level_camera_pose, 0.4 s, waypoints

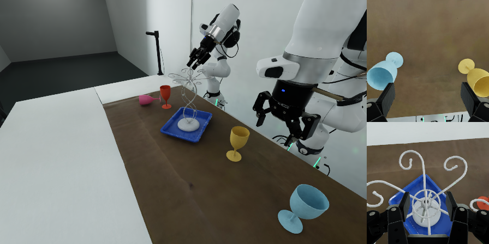R 41 227 834, -63 72 -30, -43 0 90, 56. L 249 280 327, 0 100 3, -45 -3 89, 88. Camera 616, 0 58 81, 100 1 0
R510557458437572470457500590056 L562570332500600503455497589088

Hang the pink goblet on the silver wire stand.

R503555470445580476460500592056
